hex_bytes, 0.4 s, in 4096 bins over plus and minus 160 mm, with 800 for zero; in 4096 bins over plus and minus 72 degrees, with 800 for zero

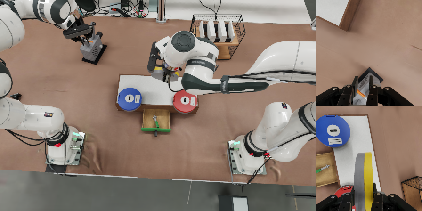R 46 769 511, -9 94 33, 20 -31 93, 33. L -394 819 736, 0 100 -1, -92 0 -39, 26. Camera 1116, 1 92 40, 100 -1 0

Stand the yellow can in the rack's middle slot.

74AA2A7CA8077B78DDFFF800800800800800800B62
